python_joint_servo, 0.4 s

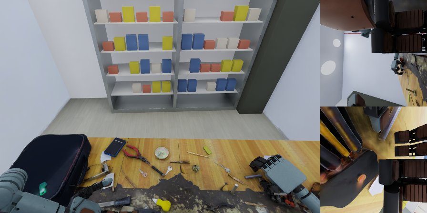R joints 105 -75 108 50 124 -60 39, 425 -454 17, 32 -7 -94, -95 -9 -31, 30, tips -73 -76 105, -76 -115 113, -54 -127 111, -14 -81 61, 5 -92 52. L joints -118 -38 -36 119 -82 -58 39, 249 131 188, 22 -76 61, -40 -64 -65, 146, tips -82 47 121, -117 209 88, -92 222 82, -12 82 61, 8 92 53. Torso joints 167. Base. Camera 56 2 695, 79 0 -61, 0 -100 0
right.servo_j([1.833, -1.311, 1.885, 0.880, 2.163, -1.053, 0.679])
right.gripper.move(0.030)
right.move_thumb(-0.073, -0.076, 0.105)
right.move_index(-0.076, -0.115, 0.113)
right.move_middle(-0.054, -0.127, 0.111)
right.move_ring(-0.014, -0.081, 0.061)
right.move_little(0.005, -0.092, 0.052)
left.servo_j([-2.058, -0.667, -0.629, 2.071, -1.439, -1.010, 0.680])
left.gripper.move(0.146)
left.move_thumb(-0.082, 0.047, 0.121)
left.move_index(-0.117, 0.209, 0.088)
left.move_middle(-0.092, 0.222, 0.082)
left.move_ring(-0.012, 0.082, 0.061)
left.move_little(0.008, 0.092, 0.053)
torso.move(0.167)
base.move(0.000, 0.000, 0.000)

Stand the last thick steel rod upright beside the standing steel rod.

right.servo_j([1.838, -1.311, 1.889, 0.866, 2.162, -1.060, 0.671])
right.move_thumb(-0.072, -0.076, 0.105)
left.gripper.move(0.147)
